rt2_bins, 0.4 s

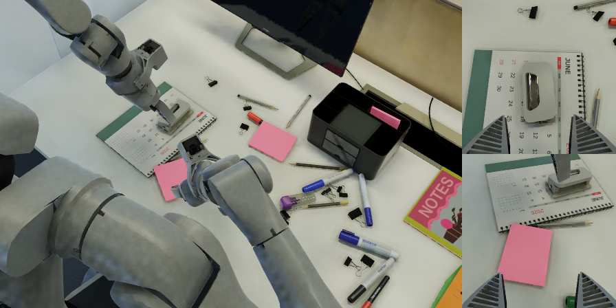R 340 -32 77, 34 46 -82, 86 -50 8, 81. L 463 138 84, 33 -6 -94, -17 -99 0, 70. Camera -159 -395 1074, 50 27 -82, 48 -88 1

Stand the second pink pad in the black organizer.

0 116 137 125 134 133 110 82 128 128 128 128 128 128 102
